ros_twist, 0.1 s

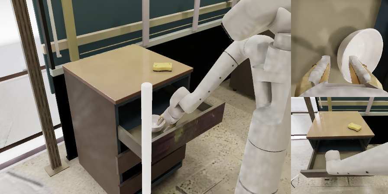R 537 33 -199, 51 10 -86, 84 17 52, 40. Camera -280 867 685, 65 -57 -51, -66 -75 0

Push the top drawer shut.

twist: {linear: {x: -0.041, y: -0.003, z: 0.102}, angular: {x: 0.00, y: 0.00, z: 0.00}}
gripper: {position: 0.038}
